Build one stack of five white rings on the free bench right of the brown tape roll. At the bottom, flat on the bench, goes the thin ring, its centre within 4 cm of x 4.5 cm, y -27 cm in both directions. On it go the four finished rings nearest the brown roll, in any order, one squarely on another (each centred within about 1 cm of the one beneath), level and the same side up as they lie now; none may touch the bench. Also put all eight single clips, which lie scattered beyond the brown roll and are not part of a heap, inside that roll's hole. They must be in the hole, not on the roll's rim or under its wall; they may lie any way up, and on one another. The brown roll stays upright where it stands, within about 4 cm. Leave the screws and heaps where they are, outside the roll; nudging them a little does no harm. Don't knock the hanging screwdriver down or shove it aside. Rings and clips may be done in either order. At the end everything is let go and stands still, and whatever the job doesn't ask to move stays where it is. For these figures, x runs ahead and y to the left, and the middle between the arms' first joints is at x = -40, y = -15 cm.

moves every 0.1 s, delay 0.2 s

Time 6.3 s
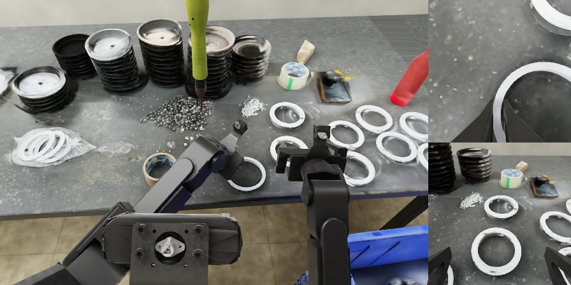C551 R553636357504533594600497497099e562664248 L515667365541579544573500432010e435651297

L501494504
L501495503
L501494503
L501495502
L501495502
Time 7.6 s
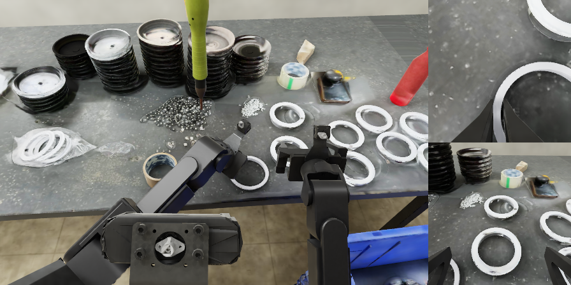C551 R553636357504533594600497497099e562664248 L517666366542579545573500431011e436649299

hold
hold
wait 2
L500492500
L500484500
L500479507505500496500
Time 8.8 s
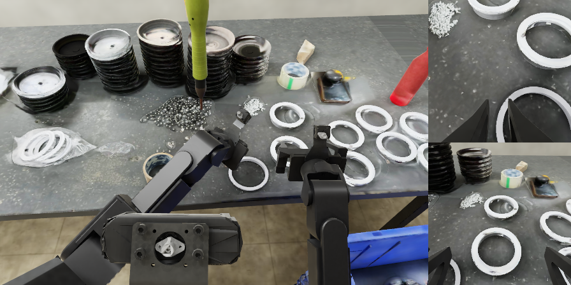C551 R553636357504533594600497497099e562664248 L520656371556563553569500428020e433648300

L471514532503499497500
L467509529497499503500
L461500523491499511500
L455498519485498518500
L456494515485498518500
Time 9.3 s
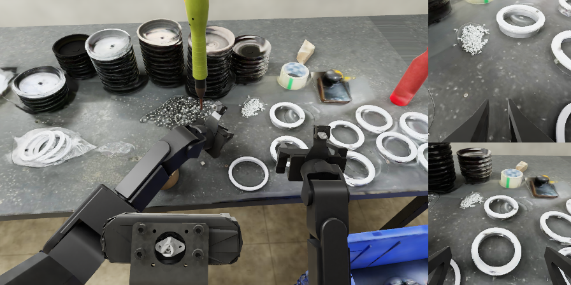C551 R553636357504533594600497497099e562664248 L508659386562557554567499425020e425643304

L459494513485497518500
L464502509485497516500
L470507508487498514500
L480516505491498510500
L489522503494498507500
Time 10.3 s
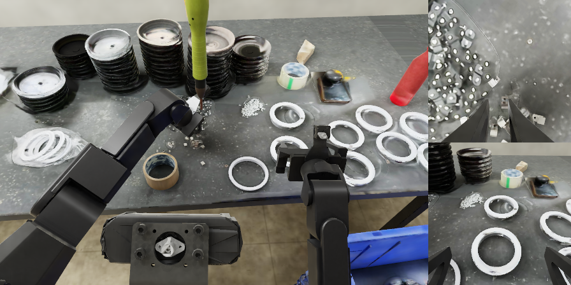C551 R553636357504533594600497497099e562664248 L488664393534588533570500428020e422630316

L504506496
L504506496
L504505497
L504504497
L502504498
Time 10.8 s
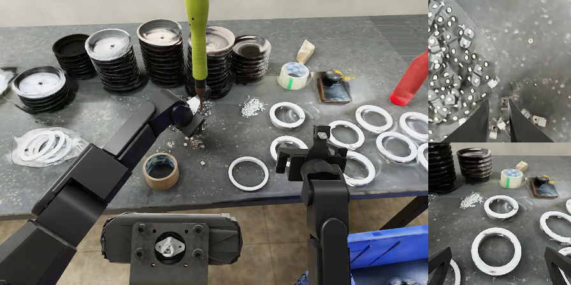C551 R553636357504533594600497497099e562664248 L489664392534588533570501428020e422630316

L500504498
L499504498
L500502499
hold
hold
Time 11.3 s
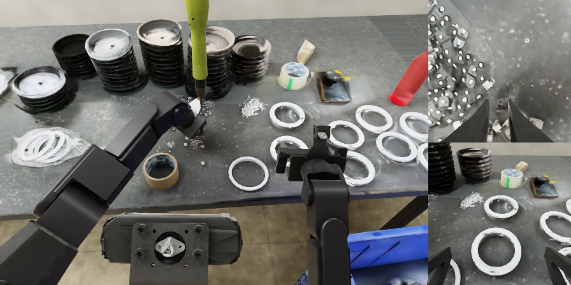C551 R553636357504533594600497497099e562664248 L490665392534588533569500428020e423630316

hold
L500504500
L500510499
L499513498
L499514497
L500508498
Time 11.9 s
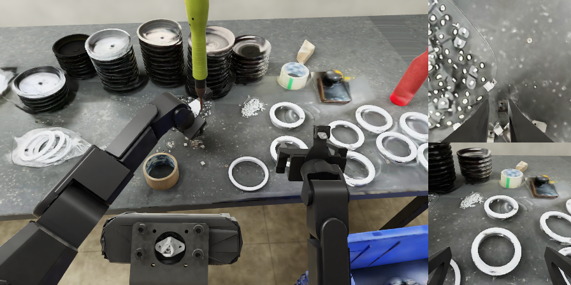C551 R553636357504533594600497497099e562664248 L489667392534588533569501428020e423631316

L499506498
L499506498
L500505498
L499504498499500500488
L499503498499500500488
L499503498499500500493
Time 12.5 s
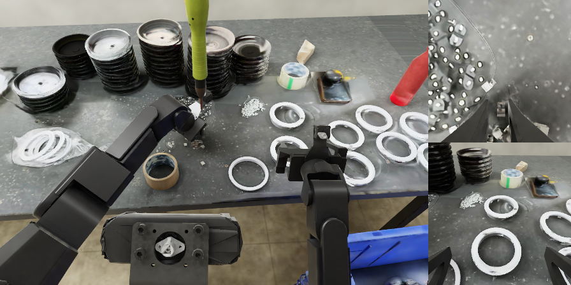C551 R553636357504533594600497497099e562664248 L490668392534588534569501428017e423631315

L497503499
L498503499
L497503499
L497503499
L498503499
L497503499
L497503499
L498503499
L499503499
L499495499
L498487499
L495480495
L492474494
L489477494503500499500
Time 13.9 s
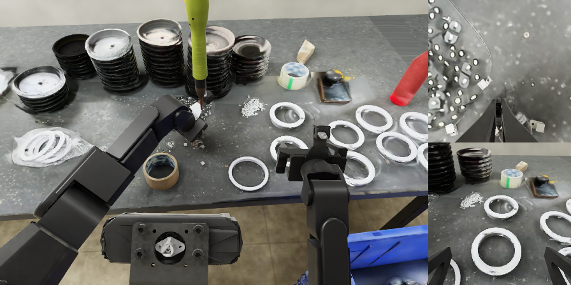C551 R553636357504533594600497497099e562664248 L490667390532590530569500427006e422631315

L486480496503499499500
L491484499503499498500
L496487502503500498500e490495501
L497488504e493493503
L495489505
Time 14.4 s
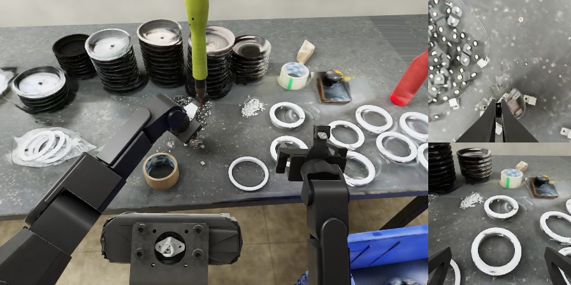C551 R553636357504533594600497497099e562664248 L486664386533589530569499428006e419632313

L498486506
L499486506
L498488505
L498493503
L499498501
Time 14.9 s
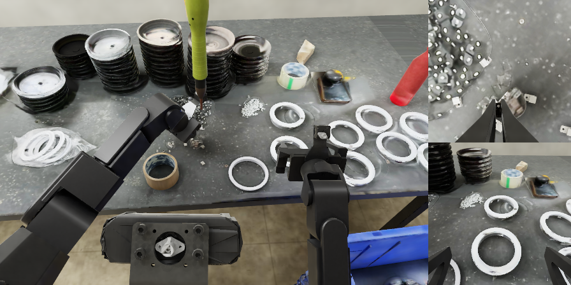C551 R553636357504533594600497497099e562664248 L485662387533589532569501428006e418632313

hold
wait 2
L500493501
L500487500
L500482500
L499480499
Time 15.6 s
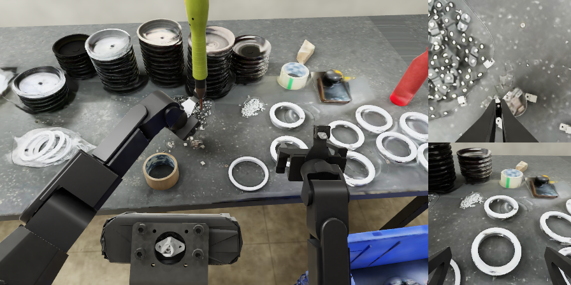C551 R553636357504533594600497497099e562664248 L485660387533589532569500428006e416631313

L490480486501498499500e480496495
L482477475502497498500e469499486
L470484456504498500500
L472492440503498498500
L476503438502499497500
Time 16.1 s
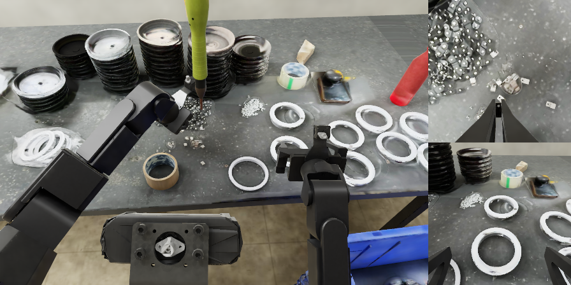C551 R553636357504533594600497497099e562664248 L478649380532587536573501431006e407629310

L478501450504498497500e459503463
L485506468503498498500e468494476
L490516476
L501526486
L504531492
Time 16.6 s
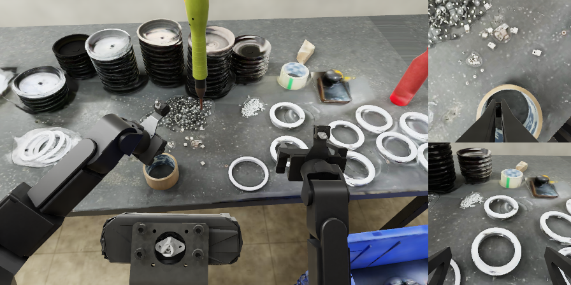C551 R553636357504533594600497497099e562664248 L467649362534584542576501435006e391632296

L503525499e499500499
L502522502e500498502
L501520501
L499514504
L499510503
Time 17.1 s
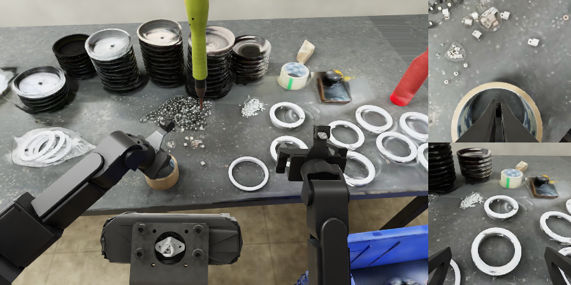C551 R553636357504533594600497497099e562664248 L469660359536584540575500433006e390634293

L501507500
L502504499
L502504499
L502504499
L502504499
L501504500
L500503500
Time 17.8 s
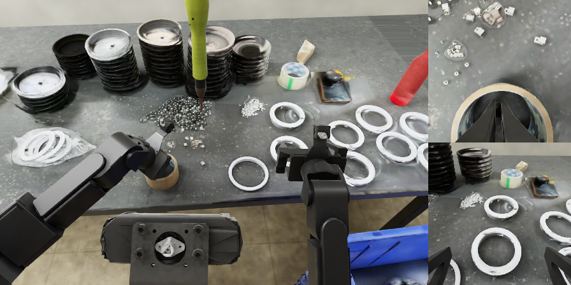C551 R553636357504533594600497497099e562664248 L469661360535585540575500434006e390634293

hold
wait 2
L501500500501500500507
L501500500501500500507
L502500498500500499505
L502500498
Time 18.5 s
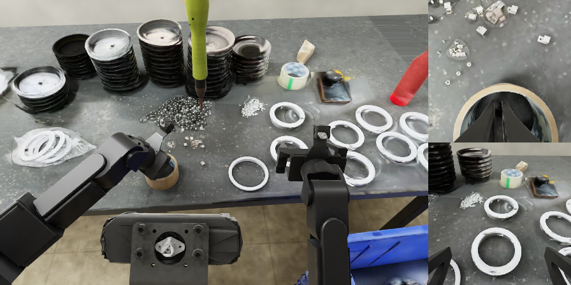C551 R553636357504533594600497497099e562664248 L468662361534585540575501434011e390634293

L502501498
L501500499
L499491498
L497482497
L497472500500504500500
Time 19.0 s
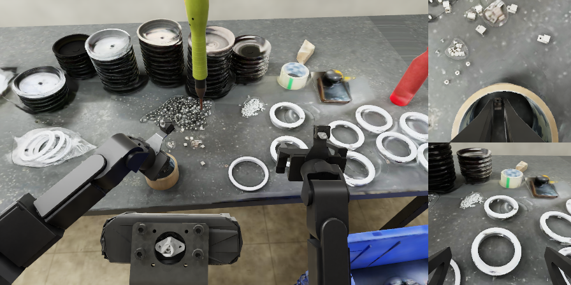C551 R553636357504533594600497497099e562664248 L468662360534585540575501434011e390633294

L497465504501508500500
L496466523503515501500e488464525
L497476532503522501500e491457533
L494493542501524505514
L495507541498525505514
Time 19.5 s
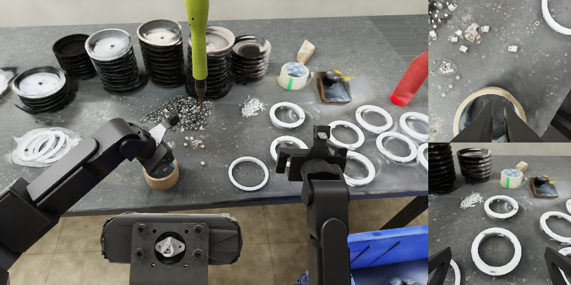C551 R553636357504533594600497497099e562664248 L473651359544584530558499419011e390627300

L499514541497525505509
L508514539498525504500
L509516534498520503500
L504521530498515504500
L502524520498509503500
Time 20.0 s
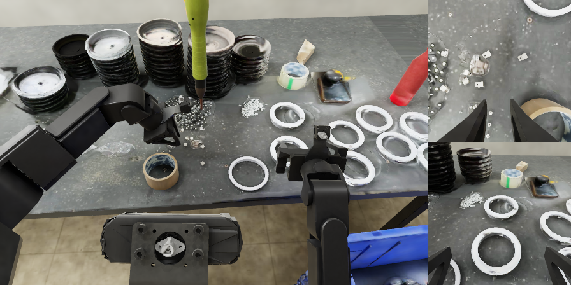C551 R553636357504533594600497497099e562664248 L477654374549587506508502400025e399611318

L504524514498503502500
L503520507
L504514505
L501507503
L499502502
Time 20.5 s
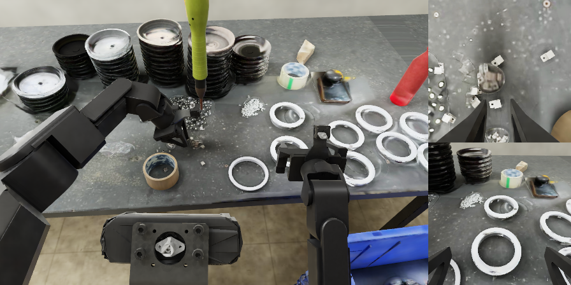C551 R553636357504533594600497497099e562664248 L481665381547588498495501400025e414607326

hold
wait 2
L499504501
L498507500
L499508499
L500510498
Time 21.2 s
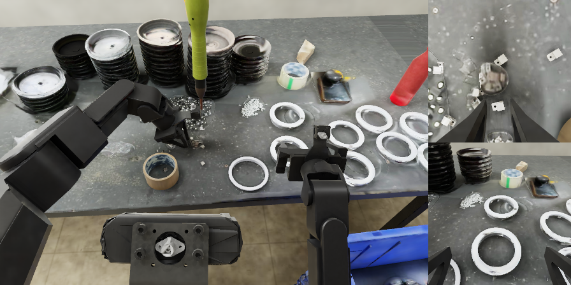C551 R553636357504533594600497497099e562664248 L481666381547588498495501400025e415608326

L500508498
L501505498
L501504498
L501504498
L501503498
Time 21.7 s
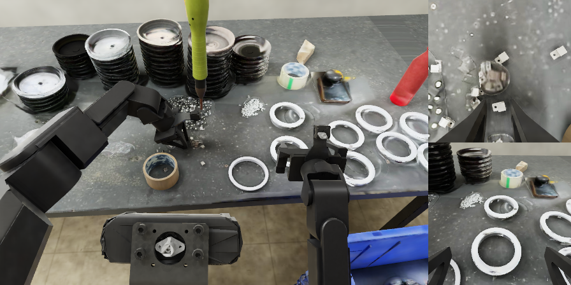C551 R553636357504533594600497497099e562664248 L480668381547588499495501400025e415608326

L501502498
L501502498500500500485
L501502498500500500485
L501502498499500500492
L500502498
L500502498
L501502498
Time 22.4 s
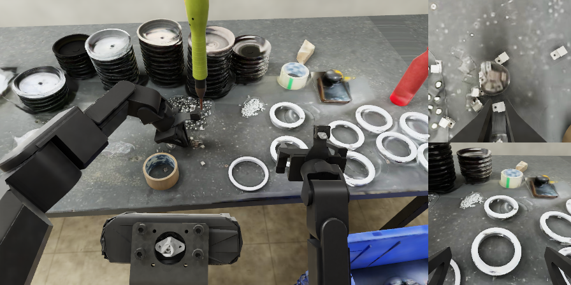C551 R553636357504533594600497497099e562664248 L480668381547588499495501400013e415608326

L501502498
L501502498
L501502498
L500502499
L501502499
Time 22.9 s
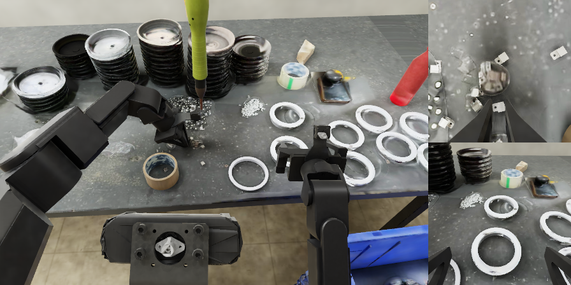C551 R553636357504533594600497497099e562664248 L480668381547588499495501400013e415608326

L500502499
L500496499
L500490499
L499484500501499500500
L498479502
L493473497503492499500
L483470494503483499500
L476472482503479498500
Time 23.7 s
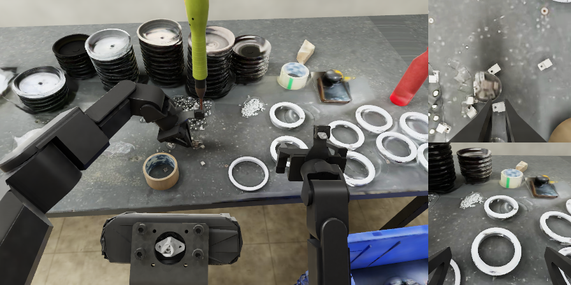C551 R553636357504533594600497497099e562664248 L483663380546589499502498400013e411610323

L481469477504476496500
L486468471505476496500
L487468469506476496500
L486474469506477497500
L484479471506478498500
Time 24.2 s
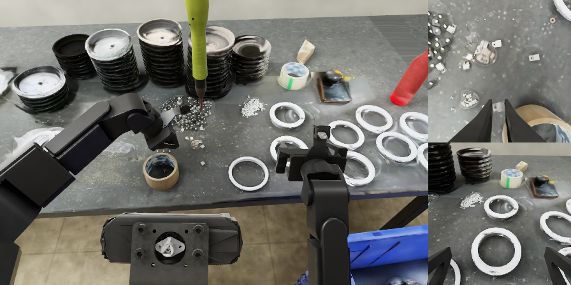C551 R553636357504533594600497497099e562664248 L474655369544588520547497412013e394619309

L487486477506482498500e482506477
L489491482506485499500e485502483
L488502492505490501500
L495512495503494500500
L494516501501496502500
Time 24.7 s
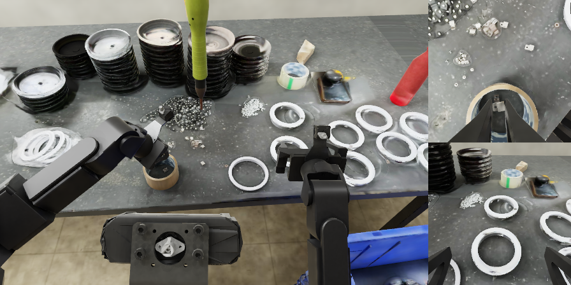C551 R553636357504533594600497497099e562664248 L469652360537585537572498431013e387626299

L497512505
L496508511503498501500
L497508511502498501500
L500507507e501497504
L500505507e500497504
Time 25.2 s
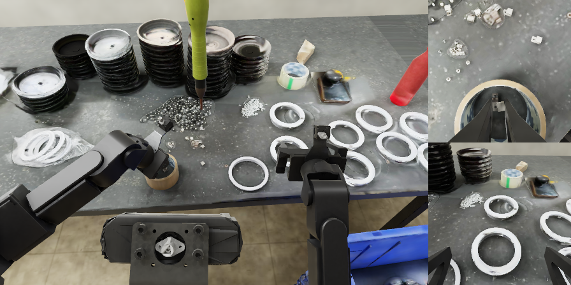C551 R553636357504533594600497497099e562664248 L468660359535585539575500434013e387629296

L498500507
L497494509
L498492508
L499492507503500499500
L499491507503500499500
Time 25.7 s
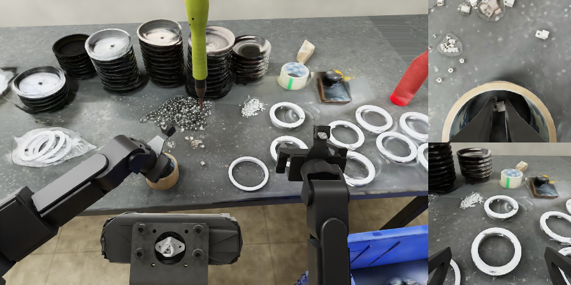C551 R553636357504533594600497497099e562664248 L469664359534586538575499434013e388629296

L497492507
L497492506
L498495505
L498497502
L498499501
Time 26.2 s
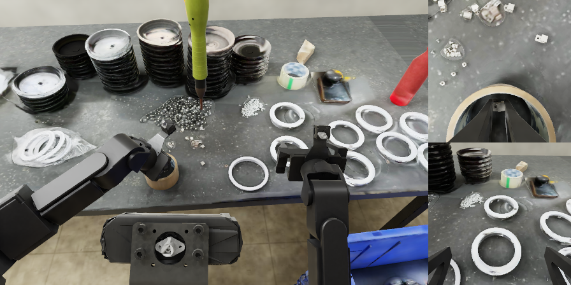C551 R553636357504533594600497497099e562664248 L469663360535585539575500434013e388629297

hold
hold
L499499501500500500505
L500499501500500500505
hold
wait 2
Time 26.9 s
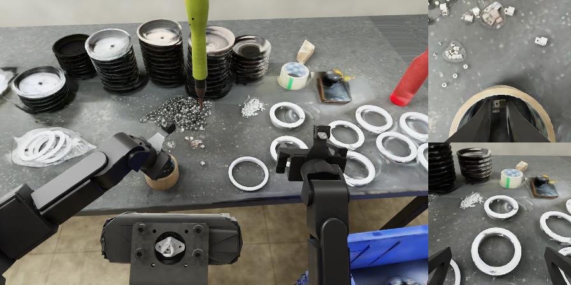C551 R553636357504533594600497497099e562664248 L469662360535585540575500433017e388628297

hold
L497491498
L496482496
L496471500502502500500
L496464504503505499500
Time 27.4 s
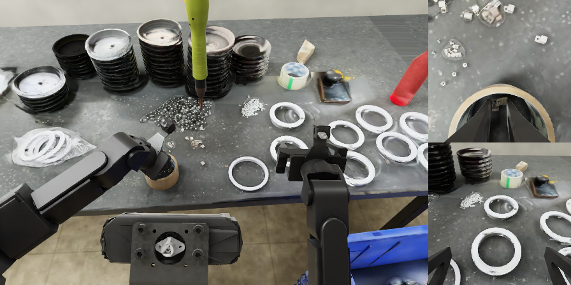C551 R553636357504533594600497497099e562664248 L469662360535586538575499434017e388627298

L502469520503511499500
L507477535504516499500
L508497553503515499513
L514514558500515499513
L516531549497511500500
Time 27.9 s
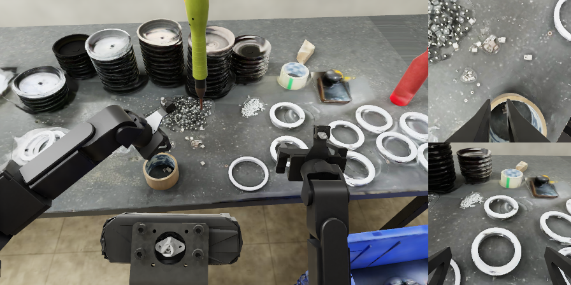C551 R553636357504533594600497497099e562664248 L471647371546582535557503418021e389619306

L512537543497507501494
L507539526498503502494
L506538515498500502500
L507530503
L510524498
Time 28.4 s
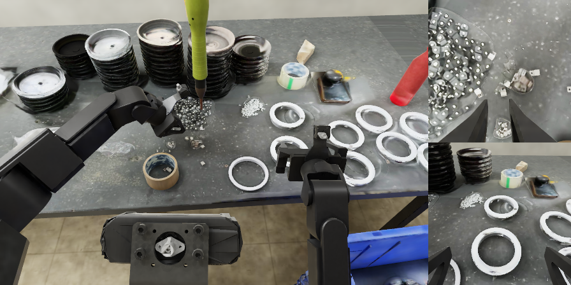C551 R553636357504533594600497497099e562664248 L478658388552581527545501411022e401614317

L507517496
L505513494
L504510495
L504509495
L505509495
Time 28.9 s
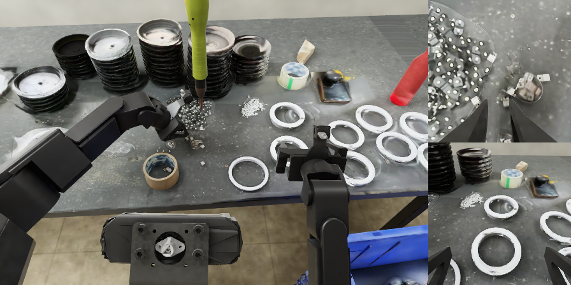C551 R553636357504533594600497497099e562664248 L480663389552581527545501411022e404615319

L505508495
L505506495
L502504497
hold
hold
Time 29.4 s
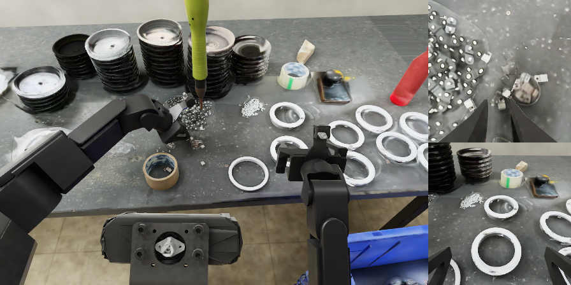C551 R553636357504533594600497497099e562664248 L481665388552582526544500410022e405616318

hold
L500504499
L500509498
L500510498
L499511499
L499505501
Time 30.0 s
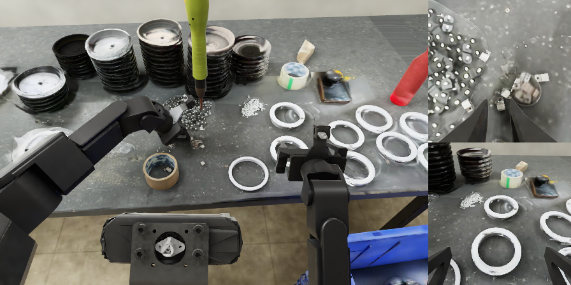C551 R553636357504533594600497497099e562664248 L481667388552582526544501410022e405616318

L498504500
L498504500
L499503500
L499502500499499501485
L499501500499499501485
L498501500499499500493
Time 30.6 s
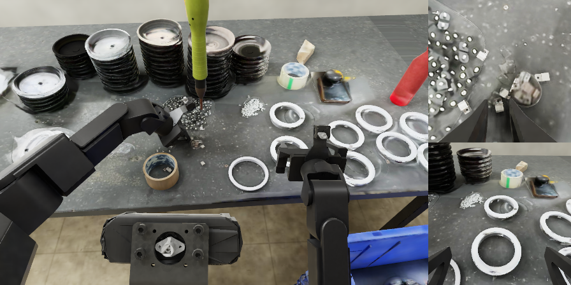C551 R553636357504533594600497497099e562664248 L481667388552581526543501410015e405617318

L498501500
L498501500
L498501500
L498501500
L498501501
L497501501
L498501500
L498501500
L498501500
L498501500
L498495500
L499489500
L500482500
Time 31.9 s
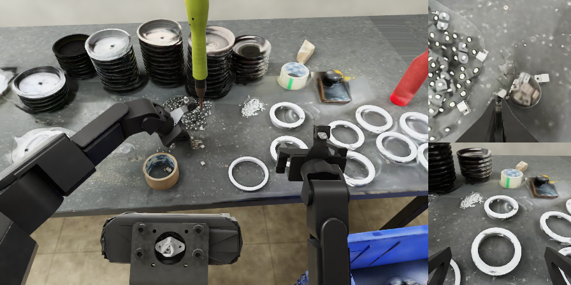C551 R553636357504533594600497497099e562664248 L481667387552582526544500410006e405617318

L500477500
L495467492503494500500
L490459484503488500500
L490458466503486499500
L490465456503483500500
